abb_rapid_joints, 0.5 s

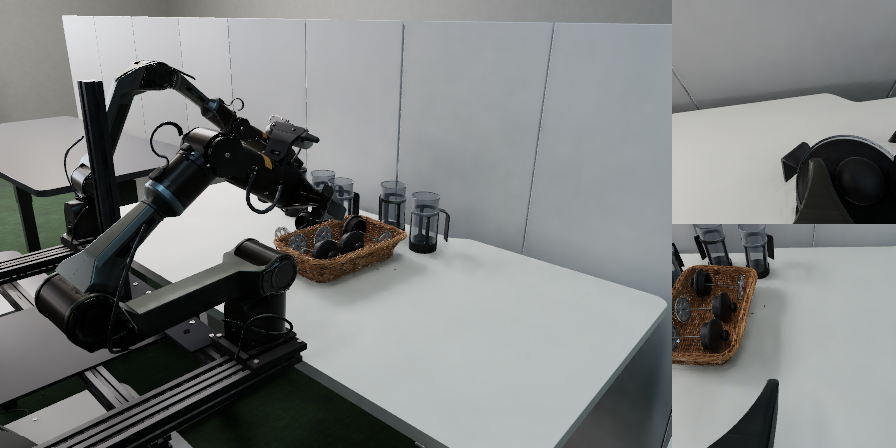R joints 1 -2 -28 -1 65 0, 107 -313 272, 85 1 -53, -1 -100 -2, 98. L joints -7 118 -74 -3 -7 5, 563 243 161, 83 -10 -55, -14 -99 -5, 42. Camera -487 -923 558, 68 64 -35, 69 -72 1
T_ROB_R: MoveAbsJ [1.5,-2.1,-28.0,-1.1,64.8,-0.2], vmax, fine, tool0;
T_ROB_R: g_MoveTo 98.0;
T_ROB_L: MoveAbsJ [-6.7,117.5,-74.2,-2.9,-7.2,5.1], vmax, fine, tool0;
T_ROB_L: g_MoveTo 42.1;

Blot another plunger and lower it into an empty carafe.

T_ROB_L: MoveAbsJ [-11.7,112.1,-77.7,-10.8,13.7,1.7], vmax, fine, tool0;
T_ROB_L: g_MoveTo 40.3;
